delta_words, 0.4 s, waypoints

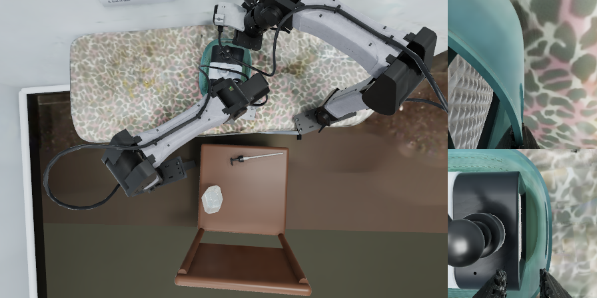R -3 671 307, -43 90 6, 14 0 99, 20. L -55 750 137, -20 96 19, -14 17 -98, 3. Camera 849, -6 100 0, 100 6 0

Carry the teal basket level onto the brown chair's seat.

R left 10 up 7 away 11 tipaway 2 cw 1 tipleft 2 close 1 L left 3 near 21 tipnear 4 close 3
